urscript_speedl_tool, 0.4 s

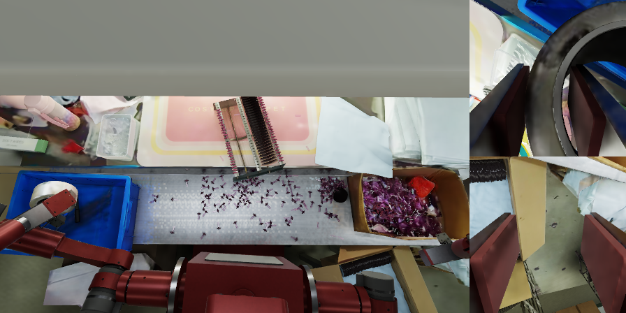R 672 812 -87, 43 89 -16, 89 -38 27, 36. L -482 681 78, 0 86 51, -88 25 -41, 21. Base. Camera 1036, 0 96 28, 100 0 0

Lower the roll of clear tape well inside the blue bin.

speedl(in_tool([0.000, 0.000, 0.000, 0.00, 0.00, 0.00]), a=5) # right
rq_move(155) # right
speedl(in_tool([0.024, 0.016, 0.131, -0.21, 0.56, 0.20]), a=5) # left
rq_move(255) # left
set_base([0.000, 0.000, 0.002])
